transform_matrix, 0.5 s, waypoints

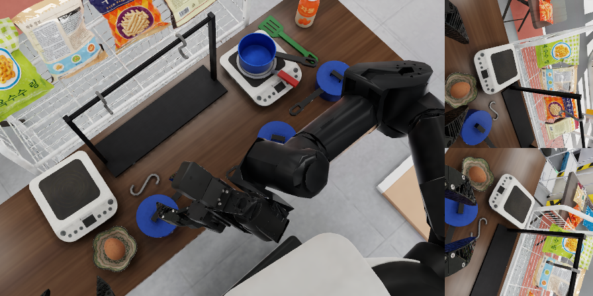R 385 8 214, 67 30 -68, 40 -92 0, 50. L 372 239 208, 73 -38 -57, -45 -90 2, 90. Camera 174 47 1040, 24 -21 -95, -66 -75 0
right matrix: 0.619 0.403 0.674 0.385 0.271 -0.915 0.298 0.008 0.737 -0.001 -0.676 0.214; gripper: 0.050
left matrix: 0.517 -0.445 0.731 0.372 -0.241 -0.895 -0.375 0.239 0.821 0.018 -0.570 0.208; gripper: 0.090

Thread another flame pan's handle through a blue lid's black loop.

right matrix: 0.677 0.292 0.676 0.365 0.205 -0.956 0.208 0.042 0.707 -0.003 -0.707 0.107
left matrix: 0.516 -0.450 0.729 0.366 -0.258 -0.893 -0.369 0.242 0.817 0.003 -0.577 0.206; gripper: 0.089
